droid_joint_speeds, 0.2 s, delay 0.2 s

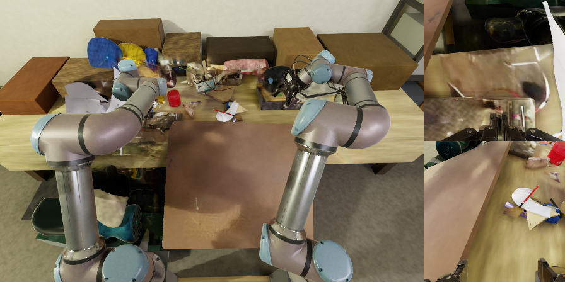R joints 69 -48 59 -87 -59 51, 762 -309 161, 0 55 -84, 97 22 14, 88. L joints 88 -50 68 -108 -90 5, 750 415 102, 1 0 -100, 10 99 0, 8. Camera -108 36 922, 63 1 -78, -1 -100 -2

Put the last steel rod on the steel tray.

[0.00, 0.00, 0.00, 0.00, 0.00, 0.00, 0.00, 0.00, 0.05, 0.06, -0.11, 0.00, 0.00, 1.00]
